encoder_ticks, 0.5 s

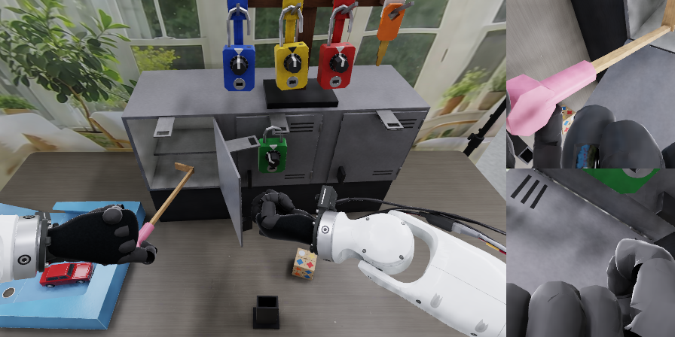R joints -61 -39 34 -108 -158 -2 -22, 475 -34 239, 96 16 -21, 16 -99 0, 0, tips -18 -150 191, -13 -144 183, -16 -120 109, -5 -119 103, 9 -115 89. L joints 92 7 -64 -126 87 -8 25, 356 206 234, 39 13 -91, 37 -93 3, 29, tips -34 153 179, -20 180 176, -9 140 101, 4 137 77, 16 137 66. Camera 78 -9 697, 73 0 -69, 0 -100 0
1354,1599,2440,815,251,2028,1797,0,-18,-150,191,-13,-144,183,-16,-120,109,-5,-119,103,9,-115,89,3096,2126,1322,619,3032,1957,2333,29,-34,153,179,-20,180,176,-9,140,101,4,137,77,16,137,66

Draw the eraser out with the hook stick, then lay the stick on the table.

1354,1599,2440,815,251,2028,1797,0,-19,-150,191,-13,-144,183,-16,-120,109,-5,-119,103,9,-115,89,3118,2007,1321,637,3080,1928,2235,0,-34,153,179,-20,181,176,-9,140,101,4,137,77,16,137,66
